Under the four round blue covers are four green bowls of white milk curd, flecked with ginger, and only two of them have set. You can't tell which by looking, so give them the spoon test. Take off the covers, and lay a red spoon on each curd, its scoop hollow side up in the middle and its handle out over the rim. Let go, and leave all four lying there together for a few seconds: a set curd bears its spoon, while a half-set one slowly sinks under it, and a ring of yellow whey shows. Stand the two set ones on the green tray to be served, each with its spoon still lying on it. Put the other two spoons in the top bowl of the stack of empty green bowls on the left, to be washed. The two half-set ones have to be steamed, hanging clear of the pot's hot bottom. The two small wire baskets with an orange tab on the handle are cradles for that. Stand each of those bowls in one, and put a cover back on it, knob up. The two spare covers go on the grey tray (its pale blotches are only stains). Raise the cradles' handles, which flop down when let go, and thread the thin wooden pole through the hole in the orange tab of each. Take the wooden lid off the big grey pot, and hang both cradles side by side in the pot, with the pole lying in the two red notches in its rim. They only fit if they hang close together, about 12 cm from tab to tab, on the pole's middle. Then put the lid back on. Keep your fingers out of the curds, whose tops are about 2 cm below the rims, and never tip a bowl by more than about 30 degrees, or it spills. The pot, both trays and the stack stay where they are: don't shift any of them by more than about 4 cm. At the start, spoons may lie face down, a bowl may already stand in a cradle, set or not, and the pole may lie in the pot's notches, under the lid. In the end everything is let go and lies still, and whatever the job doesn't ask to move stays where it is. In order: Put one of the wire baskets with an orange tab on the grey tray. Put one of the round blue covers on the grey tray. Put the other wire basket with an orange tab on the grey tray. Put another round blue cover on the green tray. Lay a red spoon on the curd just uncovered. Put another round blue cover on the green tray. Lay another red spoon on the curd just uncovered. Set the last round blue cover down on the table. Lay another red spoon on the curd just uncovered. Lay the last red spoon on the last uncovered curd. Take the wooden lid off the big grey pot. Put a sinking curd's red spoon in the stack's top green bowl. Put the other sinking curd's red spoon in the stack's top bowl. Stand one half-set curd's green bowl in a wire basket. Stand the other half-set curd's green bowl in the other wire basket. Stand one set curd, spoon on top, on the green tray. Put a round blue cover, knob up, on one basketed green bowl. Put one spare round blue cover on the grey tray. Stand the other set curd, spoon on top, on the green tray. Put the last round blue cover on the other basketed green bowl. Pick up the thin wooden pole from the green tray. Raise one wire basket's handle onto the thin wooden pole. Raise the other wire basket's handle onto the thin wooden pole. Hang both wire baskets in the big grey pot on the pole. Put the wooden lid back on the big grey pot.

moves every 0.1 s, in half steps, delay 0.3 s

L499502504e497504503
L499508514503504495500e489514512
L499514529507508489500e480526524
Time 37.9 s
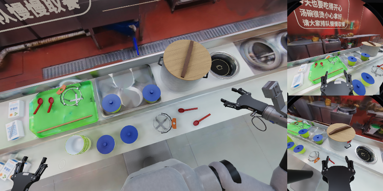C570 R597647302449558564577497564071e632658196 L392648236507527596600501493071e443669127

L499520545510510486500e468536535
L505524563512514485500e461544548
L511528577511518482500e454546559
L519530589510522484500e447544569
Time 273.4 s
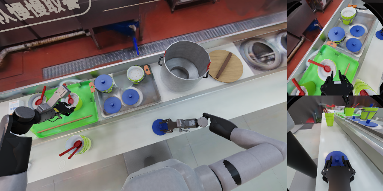C570 R527733276408538495495499600040e634653241 L400684298517589542572518433022e391633189

R498504500500500500460
R500504500500500500460
R500502500500500500473
R500502500498500500482
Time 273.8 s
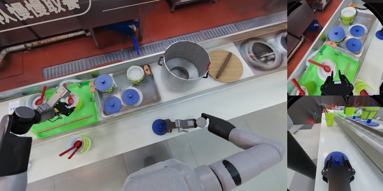C570 R526734276407538495495499600034e634655241 L400684298517589542572518433022e391633189

R500502500498500500482
R500502500500500500482
R500494500
R500484500
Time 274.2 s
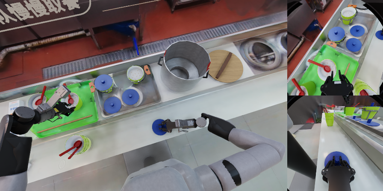C570 R526734276407538495495500600019e634655241 L400684298517589542572518433022e391633189

R500478498
R500478500
R500486500
R500494500
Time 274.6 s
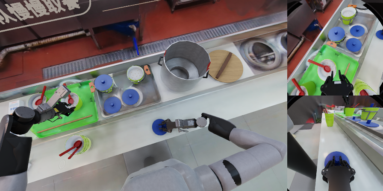C570 R526732276407538495495500600019e634654241 L400684298517589542572518433022e391633189

hold
hold
hold
R485476509505498503490e499496504
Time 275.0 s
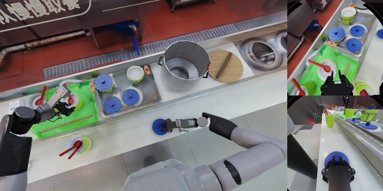C570 R526730275408538495495500600019e634651242 L400684298517589542572518433022e391633189

R450416525520488509490e499488512
R416348532540478514490e497480522
R403310523552470515490e497472522
R419322502550472513490e497472520
R449378491537480507490e499480512
R479446495518492502490e499490504
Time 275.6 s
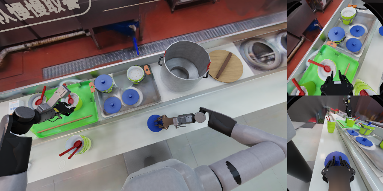C570 R515711279406533492485482597019e634649244 L400684298517589542572518433022e391633189

R496488499
hold
hold
hold
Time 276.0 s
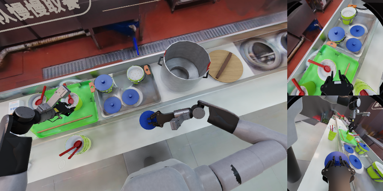C570 R506691279406531488476462589019e634645247 L400684298517589542572518433022e391633189

hold
R496494517497506503490e498510501
R483482566494522509490e495526505
R472470629488544514490e486548513
R467458679485560519490e475564525
R471454705480568522490e462574538
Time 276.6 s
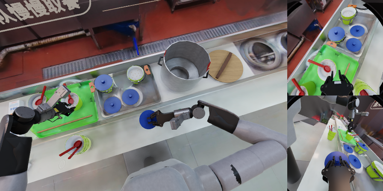C570 R505690282405530491480463591019e633647247 L400684298517589542572518433022e391633189

R472460709474568520490e445574554
R469470694469564515490e429568569
R460478665469554509490e418552580
R449484629473542501490e411534585
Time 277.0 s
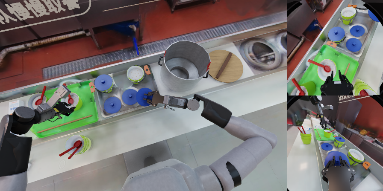C570 R500684318407520531526477594019e628658253 L400684298517589542572518433022e391633189

R441486594477532494490e411516581
R441486561482522491490e418502570
R448484536488512491490e435492554
R464488520494506492490e458492535
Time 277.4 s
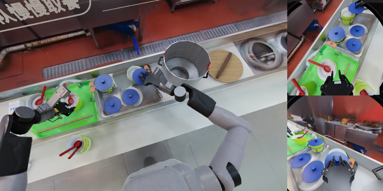C570 R494683350424529559560497580019e613668266 L400684298517589542572518433022e391633189

R483490508e482496516
R494496500
hold
hold
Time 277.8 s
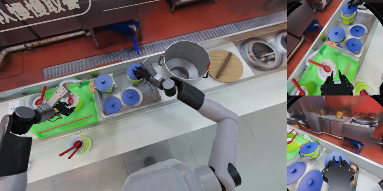C570 R486681357432538563567499574019e602667276 L400684298517589542572518433022e391633189

hold
R498512500
R500522498
R502524499
R502522499
R501520502
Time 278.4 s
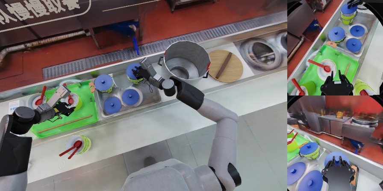C570 R486682357432538563567499574019e601667276 L400684298517589542572518433022e391633189

R501516502500500500518
R502508500500500500518
R500502500500500500515
hold
